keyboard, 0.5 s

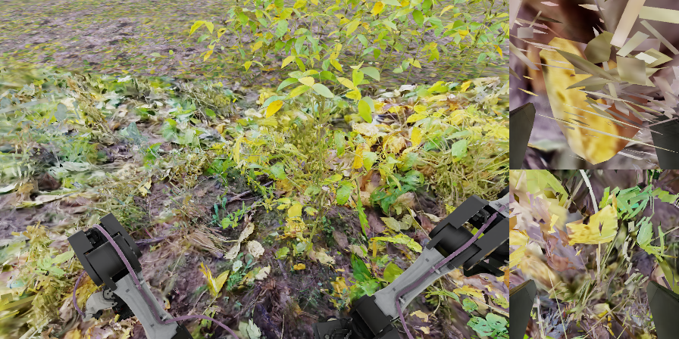R 648 761 377, 10 88 -46, -96 -3 -28, 87. L -382 957 367, -18 97 -18, -66 2 75, 87. Camera 987, 0 69 72, 100 0 0

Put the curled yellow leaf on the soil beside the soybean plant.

R> d1 L> a2 f7 s2
